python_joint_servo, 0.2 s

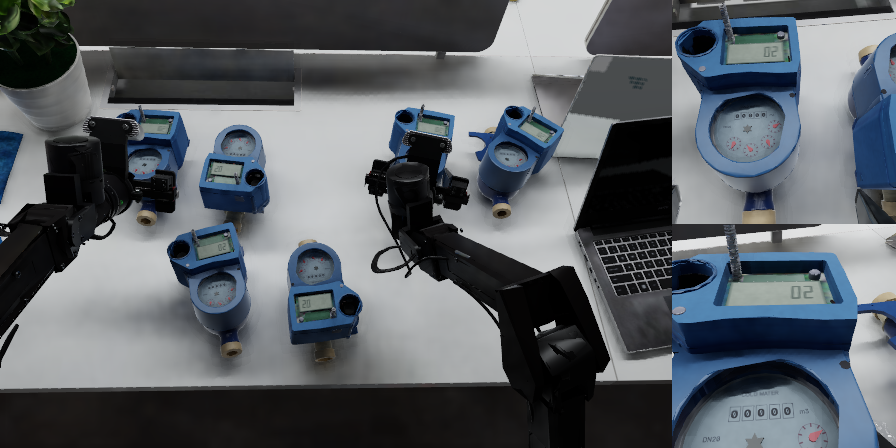R joints 24 125 81 17 31 15, 574 -160 75, 89 -18 -43, -20 -98 0, 87. L joints -1 93 68 -12 3 3, 480 286 150, 76 -7 -65, -8 -100 1, 87. Camera -1 0 871, 50 -2 -87, 3 -100 4
right.servo_j([0.412, 2.185, 1.418, 0.302, 0.535, 0.270])
right.gripper.move(0.087)
left.servo_j([-0.014, 1.631, 1.195, -0.213, 0.044, 0.052])
left.gripper.move(0.087)

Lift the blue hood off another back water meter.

right.servo_j([0.410, 2.162, 1.432, 0.299, 0.531, 0.267])
right.gripper.move(0.066)
left.gripper.move(0.088)
